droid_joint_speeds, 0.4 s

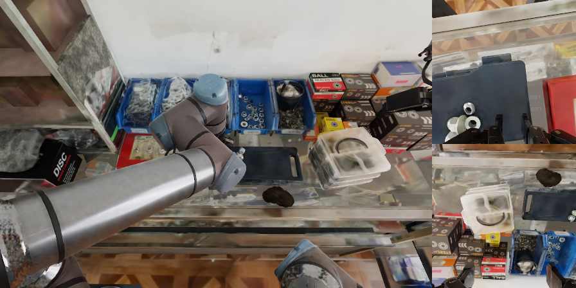R joints 45 -127 110 -95 -71 -41, 372 -366 433, 49 -1 -87, -1 100 -2, 87. L joints 42 -78 112 -125 -87 -37, 463 22 114, 7 0 -100, 17 99 2, 26. Camera 79 3 765, 54 1 -84, 1 -100 -1

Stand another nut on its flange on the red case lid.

[0.00, 0.00, 0.00, 0.00, 0.00, 0.00, 0.00, -0.04, 0.15, -0.19, 0.16, -0.07, 0.16, 0.70]
